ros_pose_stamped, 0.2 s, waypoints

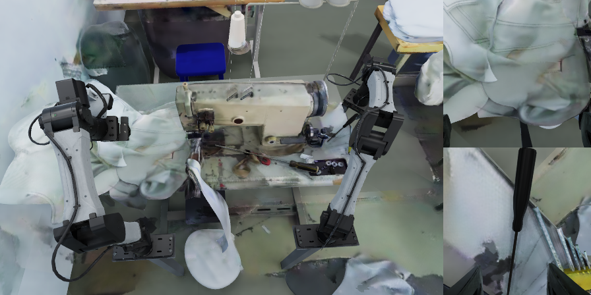R 440 -501 102, 9 -5 -99, -70 -72 -2, 48. L 274 351 307, 46 -2 -89, -2 -100 1, 98. Camera -191 34 963, 51 -1 -86, -6 -100 -2
right_pose: {position: {x: 0.4400, y: -0.5010, z: 0.1015}, orientation: {x: 0.925, y: -0.376, z: 0.052, w: 0.009}}
right_gripper: {position: 0.0484}
left_pose: {position: {x: 0.2738, y: 0.3512, z: 0.3067}, orientation: {x: 0.971, y: -0.007, z: 0.238, w: 0.007}}
left_gripper: {position: 0.0982}

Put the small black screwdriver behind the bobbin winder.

right_pose: {position: {x: 0.4555, y: -0.5226, z: 0.0674}, orientation: {x: 0.898, y: -0.439, z: 0.037, w: 0.015}}
right_gripper: {position: 0.0481}
